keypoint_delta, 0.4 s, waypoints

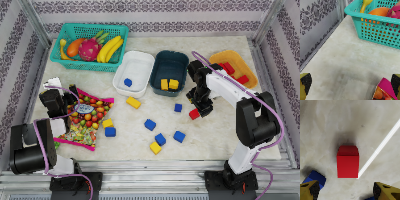R 193 876 459, 0 100 -1, 49 -1 -87, 59. L -409 845 534, -32 36 88, 94 4 33, 93. Camera 953, -1 87 49, 100 1 0

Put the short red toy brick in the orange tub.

R500519507502500496497500503 L500499501500500499500500499
